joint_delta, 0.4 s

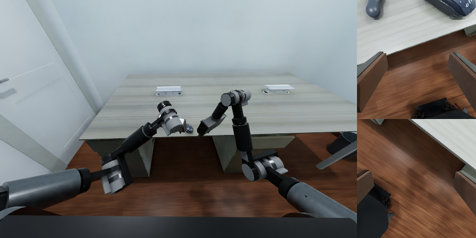R joints 150 -101 -103 -82 15 127 -11, 594 -149 93, 21 16 -97, 61 -79 0, 74. L joints -130 -115 147 -87 -4 110 -47, 623 20 93, 40 -12 -91, -29 -96 0, 56. Torso joints 495. Base. Head 0 42. Camera 131 -1 625, 75 1 -66, 1 -100 0

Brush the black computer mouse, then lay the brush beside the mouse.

L500500500500500500500499 B519505500 E500500
